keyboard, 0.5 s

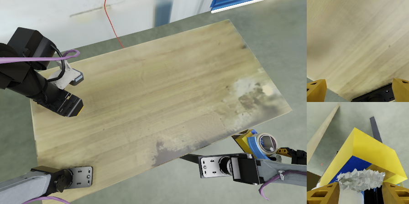R 574 649 -50, -31 94 13, -40 0 -92, 45. L -263 438 135, 0 100 0, 90 0 -44, 70. Camera 610, 3 95 31, 100 -3 0

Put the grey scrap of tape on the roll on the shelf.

R> x45
